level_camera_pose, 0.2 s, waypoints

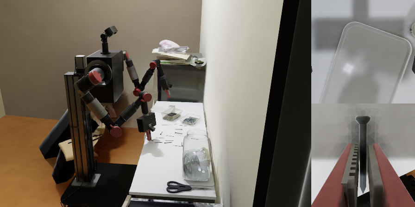R -41 834 1613, 14 99 -10, -56 0 -83, 6. L 111 720 2188, 33 94 -2, -9 0 -100, 70. Camera 859, 0 34 94, 100 0 0
R490708653514599490444500417006 L528680797533594498491500400070

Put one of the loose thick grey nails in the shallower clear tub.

R490706653515598491444501417000
